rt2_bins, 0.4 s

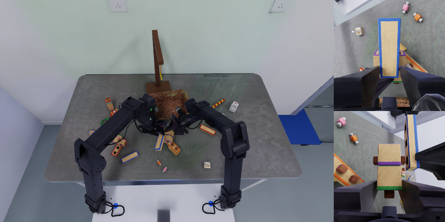R 323 -29 134, -29 84 -45, 15 51 85, 31. L 292 8 178, -15 -51 -84, 22 82 -54, 31. Camera -92 -8 955, 56 -2 -83, -3 -100 1

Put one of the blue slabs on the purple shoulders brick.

0 128 128 127 128 128 128 254 127 128 126 128 128 128 255
